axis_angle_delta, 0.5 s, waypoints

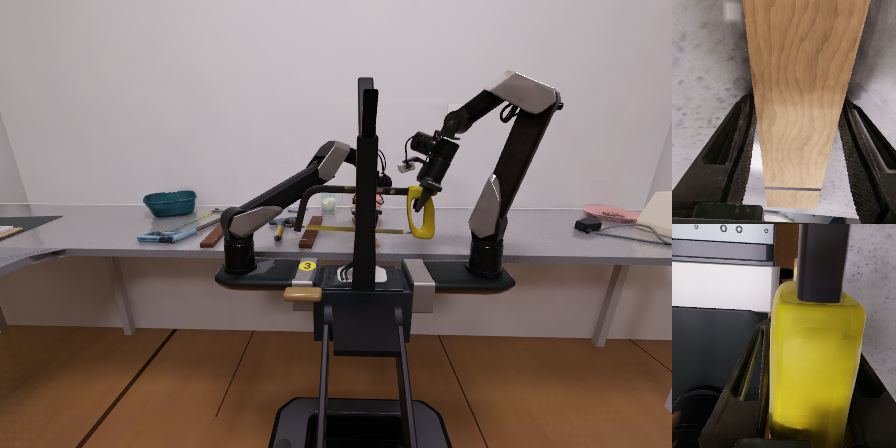R 95 -166 160, -2 38 -92, 100 2 -1, 25. L 282 -31 17, -8 -1 -100, 13 -99 0, 45. Camera -787 40 389, 95 3 -31, 4 -100 0

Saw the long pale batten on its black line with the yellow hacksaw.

right position: 0.0 0.0 0.0; gripper: 0.0
left position: -1.0 1.1 1.3; rotation: 0.91 0.33 -0.26 0.4; gripper: 0.0
